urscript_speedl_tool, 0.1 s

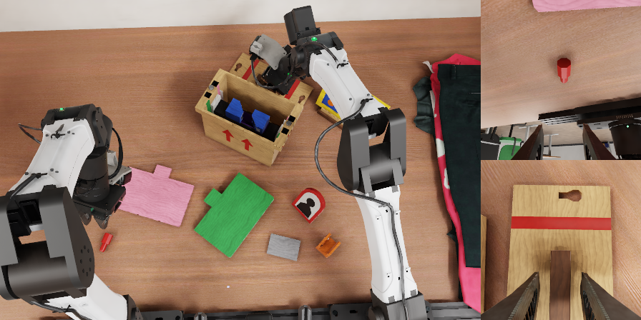R 66 860 542, -44 86 26, 51 0 86, 35. L -289 799 173, -17 87 -47, 95 1 -31, 32. Camera 896, 0 93 36, 100 0 0

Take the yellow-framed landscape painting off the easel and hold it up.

speedl(in_tool([0.033, -0.002, -0.121, 0.00, 0.04, 0.06]), a=5) # right
rq_move(159) # right
speedl(in_tool([0.000, 0.000, 0.000, 0.00, 0.00, 0.00]), a=5) # left
rq_move(166) # left
